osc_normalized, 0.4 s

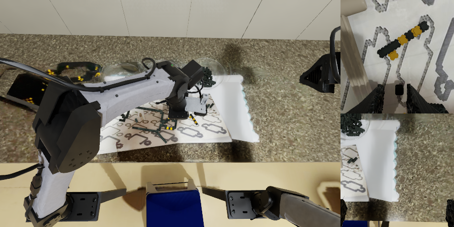R 272 -353 315, 48 -1 -88, 2 -100 2, 94. L 308 -69 25, -3 -24 -97, -100 9 1, 25. Camera 72 -5 575, 40 -3 -91, -1 -100 3

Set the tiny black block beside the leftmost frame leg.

[0.000, 0.000, 0.000, 0.000, 0.000, 0.000, -1.00, 0.001, 0.000, 0.002, 0.000, 0.000, 0.000, 0.50]
